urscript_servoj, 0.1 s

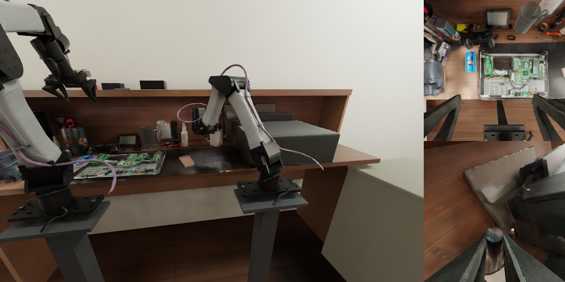R joints 30 126 64 55 73 31, 483 -220 153, 72 -69 -3, -64 -65 -41, 19. L joints 13 73 91 -80 6 11, 269 352 310, 48 0 -88, 0 -100 0, 90. Camera -395 -64 338, 94 -13 -32, -14 -99 0
servoj([0.5164, 2.1941, 1.1165, 0.9546, 1.2804, 0.5426]) # right
rq_move(200) # right
servoj([0.2201, 1.2755, 1.5831, -1.3900, 0.1065, 0.1929]) # left
rq_move(0) # left

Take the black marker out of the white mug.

servoj([0.5216, 2.0718, 1.0153, 1.1506, 1.2945, 0.4826]) # right
rq_move(211) # right
